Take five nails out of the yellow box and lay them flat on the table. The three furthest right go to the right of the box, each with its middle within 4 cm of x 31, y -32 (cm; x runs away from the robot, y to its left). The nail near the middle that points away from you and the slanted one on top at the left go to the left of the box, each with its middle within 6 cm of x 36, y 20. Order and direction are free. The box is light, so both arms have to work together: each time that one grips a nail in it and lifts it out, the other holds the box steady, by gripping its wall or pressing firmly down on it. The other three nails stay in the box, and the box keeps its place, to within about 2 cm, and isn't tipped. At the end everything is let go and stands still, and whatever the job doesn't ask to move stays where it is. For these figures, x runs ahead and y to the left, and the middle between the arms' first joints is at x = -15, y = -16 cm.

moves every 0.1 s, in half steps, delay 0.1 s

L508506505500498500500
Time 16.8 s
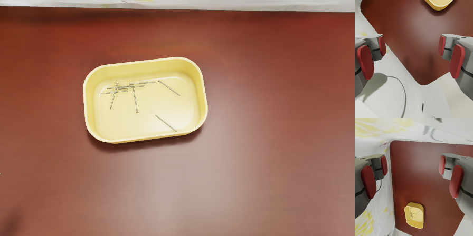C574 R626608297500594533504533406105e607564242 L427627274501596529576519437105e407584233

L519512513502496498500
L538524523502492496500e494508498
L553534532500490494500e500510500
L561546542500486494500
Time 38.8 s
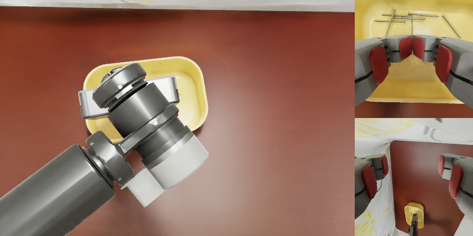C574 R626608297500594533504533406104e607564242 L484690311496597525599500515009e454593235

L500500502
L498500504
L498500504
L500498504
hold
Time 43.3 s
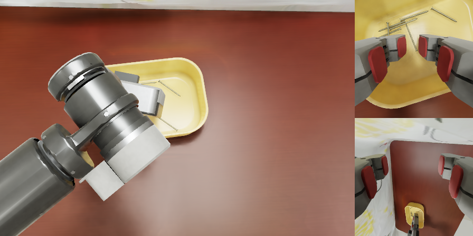C574 R626608297500594533504533406104e607564242 L483688311505597524597501475028e444596237

L498498502500522500500
L496498500500522500500
L496498500500522500500
L498498502500520500500e502496500
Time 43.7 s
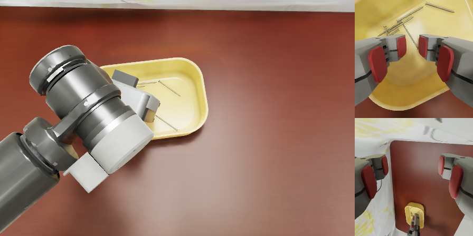C574 R626608297500594533504533406104e607564242 L483688311510597522591500458028e441596237

L500496502500520500500e506492500
L500498502500516500500
L498498502500510500500
hold
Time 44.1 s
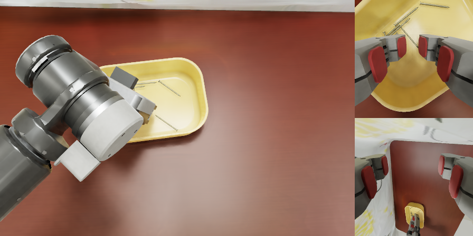C574 R626608297500594533504533406104e607564242 L483688311513597521585500447028e441595237

hold
hold
hold
R500500502e500502500
R503500510502504500500e500504502
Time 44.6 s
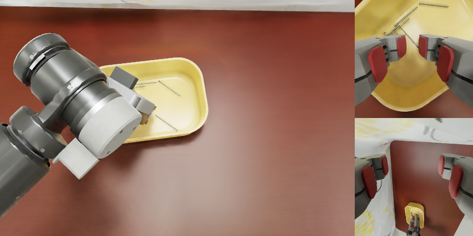C574 R626608297500594533505533406104e607564242 L483688311513597521584500446028e441594237

R508502521504508500500e500510504
R508502531506512498500e502514504
R509502539510516497500e502518506
R510502547512516499500e502522506
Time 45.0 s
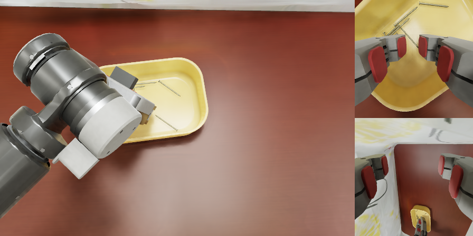C574 R627608302503593537498537407104e608566243 L483688311513597521584500446028e441594237

R508504556512518499500e504522506
R505504562514520499500e505526508
R499504566516520501500e507530508
R493506569516520503500e507532508
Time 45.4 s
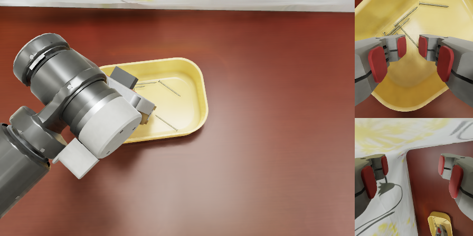C574 R629608315510589545484547413104e608571244 L483688311513597521584500446028e441594237

R487506571518520505500e504534506
R477510572519520507500e504538504
R465514573519518509500e506542504
R453518570519514511500e504544502
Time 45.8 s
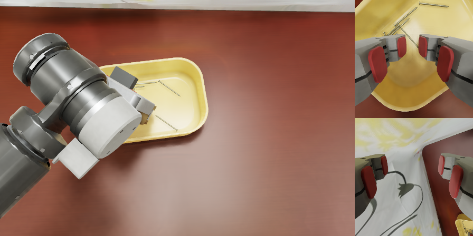C574 R624609331514581557468558425105e609579246 L483688311513597521584500446028e441594237

R441526565519512513500e504546500
R426532560517510517500e504548498
R416540550513508519500e504544498
R405548541512506523500e504546496
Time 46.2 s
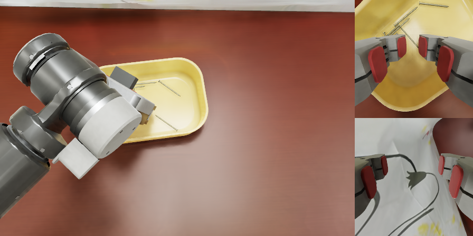C574 R612614344511575566456563436105e610587246 L483688311513597521584500446028e441594237

R394556532510504525500e503548492
R500500500500500500500
R500500500500500500500
R496498500503512512500
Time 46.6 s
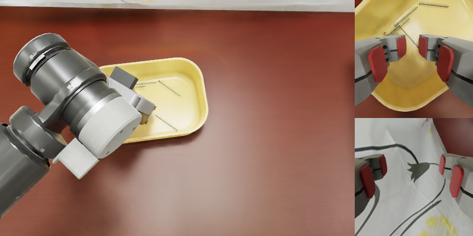C574 R606615348509571569443561445106e611591246 L483688311513597521584500446028e441594237

hold
hold
hold
R495506488500500500460
R492510477500500500460
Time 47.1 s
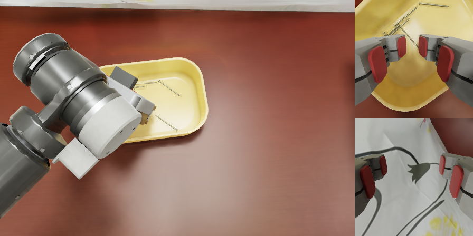C574 R606615347509571570439559447088e610592245 L483688311513597521584500446028e441594237

R485522455500500500466
R479532437500500500470e497552486
R475538434500498500506e503552486
R479536435
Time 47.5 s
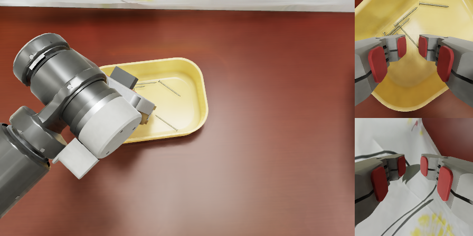C574 R602619337509571570439560447034e608600243 L483688311513597521584500446028e441594237

R484526453
R488516471
R495508486e512504503
Re515496509
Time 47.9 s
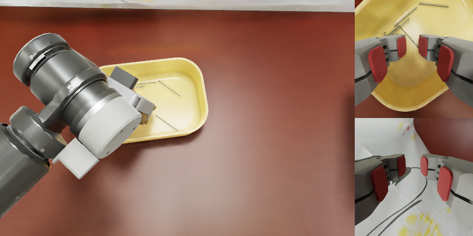C574 R600624328509571570440560447034e607607240 L483688311513597521584500446028e441594237

hold
hold
hold
hold
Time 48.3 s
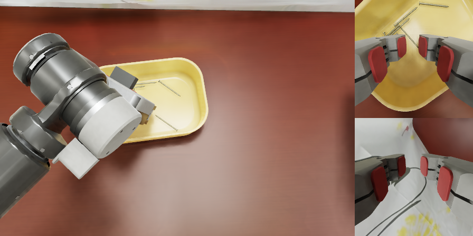C574 R599625327509571570440560447034e608607240 L483688311513597521584500446028e441594237

hold
R490504503e498500498
R463520511499498508500e494508494
R427540519499496516500e489518487
R397560522498494520500e487526481
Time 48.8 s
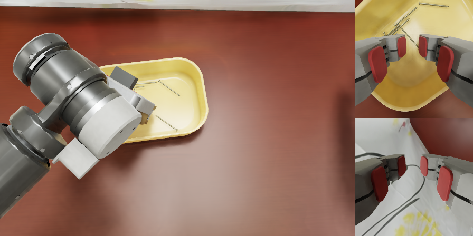C574 R593627329505571570438557447034e607608239 L483688311513597521584500446028e441594237

R371578518494492527500e482530475
R352588509490494533500e480532471
R341596494489494537500e480532467
R338596480487494539500e481536465
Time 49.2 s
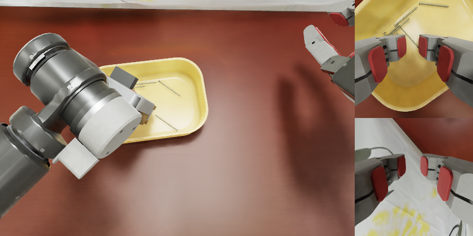C574 R564644333485573567429539441034e604614234 L483688311513597521584500446028e441594237

R345590467483498539500e480528467
R361578460483498535500e482522469
R383564459484498531500e484518473
R413546464486500523500e488514479
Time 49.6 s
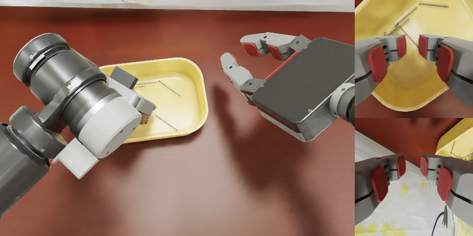C574 R534660328464572559424514437034e600620228 L483688311513597521584500446028e441594237

R450526478491502513500e493506490
R483510491e498504496
hold
hold
